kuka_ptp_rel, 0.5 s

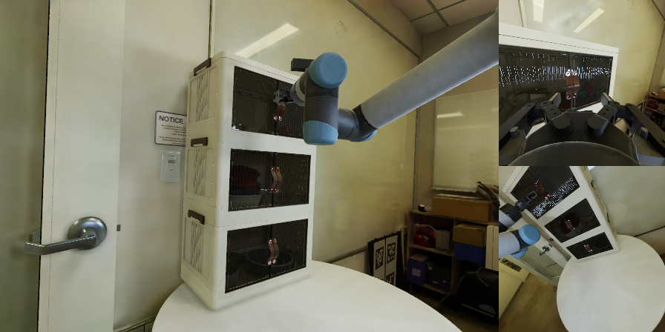R joints -180 -67 92 -205 -119 0, 740 14 677, 88 -48 0, -48 -88 0, 85. Camera 148 578 471, 83 -56 -1, -56 -83 4

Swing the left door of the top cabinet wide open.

PTP_REL {A1 1.52, A2 5.06, A3 -7.95, A4 2.98, A5 -8.14, A6 -0.03}
